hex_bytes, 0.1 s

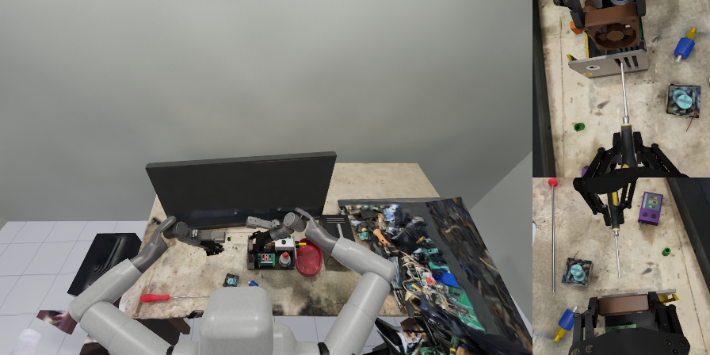R -58 966 516, -70 71 1, 0 -1 100, 61. L -200 1002 515, 55 83 13, -2 17 -98, 15. Camera 1149, 1 72 70, 100 -1 0

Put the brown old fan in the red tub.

800800800800800800BB9800800800800800800FFF
